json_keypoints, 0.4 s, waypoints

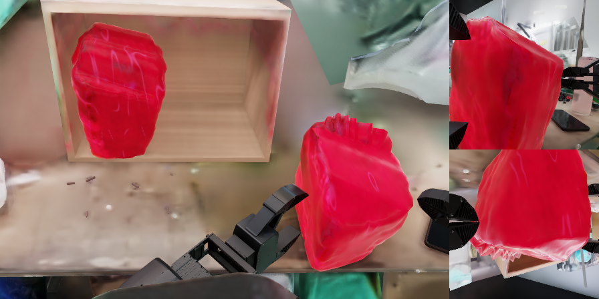R 411 -471 136, 77 63 -10, 13 -1 99, 0. L 437 -259 128, 52 -85 -8, -14 1 -99, 94. Camera -4 8 857, 62 -17 -77, -20 -98 5
{"right": {"points": [318.6, -546.4, 147.7, 409.9, -470.8, 126.2, 412.5, -471.0, 146.0]}, "left": {"points": [374.3, -156.6, 137.4, 429.0, -258.2, 71.4, 444.4, -259.1, 184.7]}}

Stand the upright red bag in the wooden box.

{"right": {"points": [336.2, -536.6, 142.1, 428.8, -462.8, 120.6, 431.4, -463.0, 140.4]}, "left": {"points": [395.2, -169.6, 135.0, 450.4, -270.9, 69.0, 466.1, -271.6, 182.3]}}
